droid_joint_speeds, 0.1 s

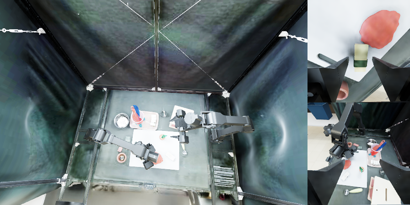R joints 1 72 84 -53 0 -1, -13 -116 343, -3 76 -64, 100 5 0, 86. L joints -17 126 102 -65 1 -50, -140 58 48, -3 -1 -100, -86 -52 3, 58. Camera -245 -32 1245, 40 2 -92, 2 -100 -2

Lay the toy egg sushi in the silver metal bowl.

[0.00, 0.00, 0.00, 0.00, 0.00, 0.00, 0.00, -0.03, 0.03, -0.01, -0.01, -0.02, -0.03, 0.27]
